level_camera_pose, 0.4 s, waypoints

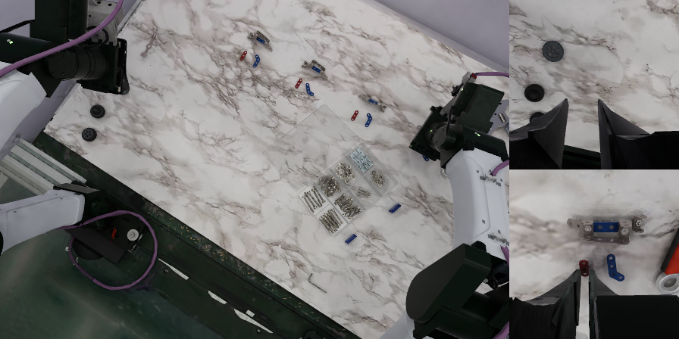R 374 748 201, 22 89 40, 86 1 -50, 8. L -288 647 308, 11 89 45, 97 0 -22, 29. Camera 770, -1 98 19, 100 1 0
R594687300522589540586501450008 L428662327511589545597500478029

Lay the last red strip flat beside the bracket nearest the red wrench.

R593687300522589540586501450030 L428662327511589545597500478030
